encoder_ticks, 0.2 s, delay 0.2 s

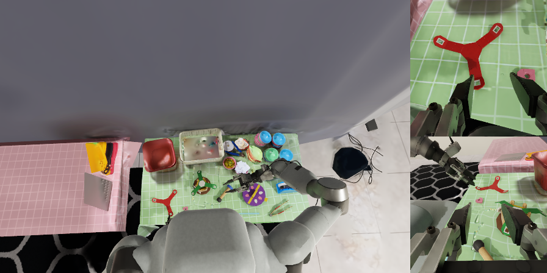R joints -19 41 -69 63 56 41 -64, 276 -105 180, -23 92 -32, 97 21 -12, 42. L joints 91 -55 27 -98 -37 -17 -58, 161 181 63, 66 15 -74, 19 -98 -3, 45. Camera 69 -4 1486, 36 0 -93, -4 -100 -1
1830,2520,1262,2762,2682,2518,1320,42,3079,1426,2356,929,1632,1856,1388,45

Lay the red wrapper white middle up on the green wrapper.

1809,2516,1303,2763,2664,2505,1311,42,3102,1385,2359,999,1679,1756,1370,45
